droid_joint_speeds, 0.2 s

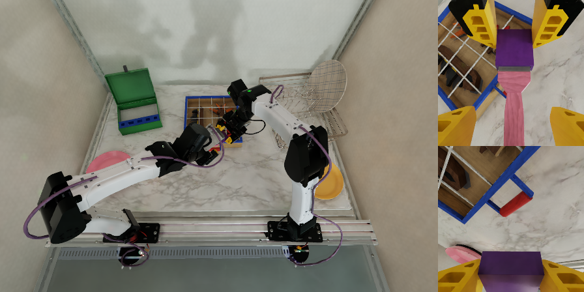R joints 31 115 104 -69 -26 76, 340 -40 158, -6 46 -89, -72 -64 -28, 40. L joints -51 80 60 -25 -14 9, 274 21 194, 62 -40 -68, -72 -64 -28, 57. Camera -116 -2 854, 51 -2 -86, -1 -100 2

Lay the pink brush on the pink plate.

[0.00, 0.00, 0.00, 0.00, 0.00, 0.00, 1.00, 0.01, 0.00, -0.04, 0.05, 0.00, 0.05, 0.37]
